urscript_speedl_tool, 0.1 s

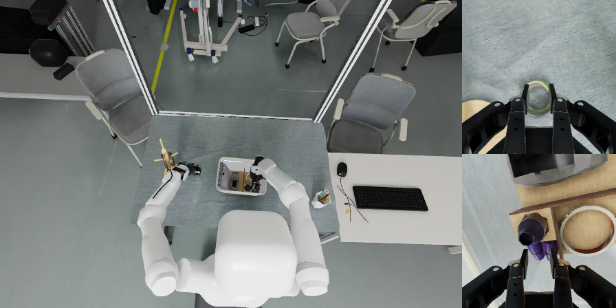R 161 1214 457, 2 98 -21, 31 19 93, 33. L -180 1224 588, 23 79 56, 93 0 -38, 29. Camera 1291, 2 88 48, 100 -2 0

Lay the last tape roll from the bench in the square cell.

speedl(in_tool([0.000, 0.000, 0.000, 0.00, 0.00, 0.00]), a=5) # right
rq_move(159) # right
speedl(in_tool([0.000, 0.000, 0.000, 0.00, 0.00, 0.00]), a=5) # left
rq_move(170) # left
